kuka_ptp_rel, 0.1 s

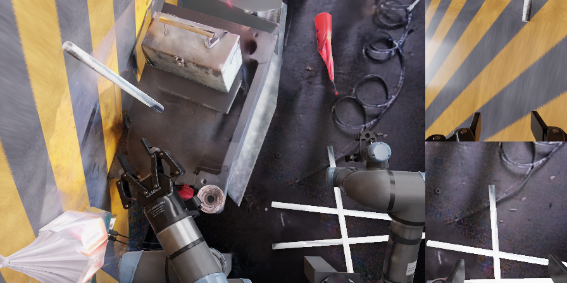R joints -93 -149 -112 -7 91 -9, 534 -400 614, 4 2 -100, 12 -99 -1, 88. L joints -87 -66 -85 -31 118 167, 408 268 1718, 85 53 -3, -52 83 -20, 57. Camera 298 4 2526, 16 13 -98, 3 -99 -13

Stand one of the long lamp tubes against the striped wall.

R: PTP_REL {A1 -0.30, A2 -4.64, A3 2.94, A4 1.46, A5 -0.14, A6 -0.57}
L: GRIP(57.6)
